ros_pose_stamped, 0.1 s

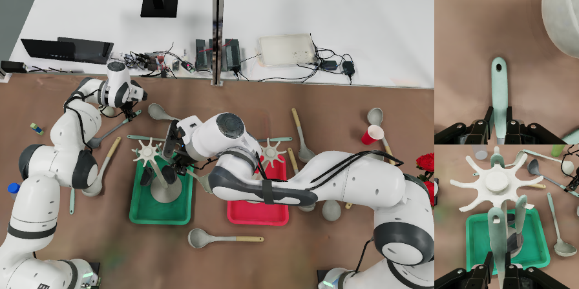R 370 122 366, 6 48 -87, 99 -12 0, 19. L 731 435 14, -10 10 -99, -71 -70 0, 19. Camera 25 -16 1267, 42 0 -91, 4 -100 2
right_pose: {position: {x: 0.3699, y: 0.1224, z: 0.3664}, orientation: {x: -0.723, y: -0.644, z: -0.188, w: 0.166}}
right_gripper: {position: 0.0188}
left_pose: {position: {x: 0.7315, y: 0.4349, z: 0.0142}, orientation: {x: -0.921, y: 0.384, z: 0.066, w: 0.027}}
left_gripper: {position: 0.0192}

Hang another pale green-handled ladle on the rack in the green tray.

right_pose: {position: {x: 0.3721, y: 0.1282, z: 0.3652}, orientation: {x: -0.722, y: -0.643, z: -0.190, w: 0.172}}
right_gripper: {position: 0.0002}
left_pose: {position: {x: 0.7315, y: 0.4349, z: 0.0143}, orientation: {x: -0.921, y: 0.384, z: 0.066, w: 0.027}}
left_gripper: {position: 0.0000}
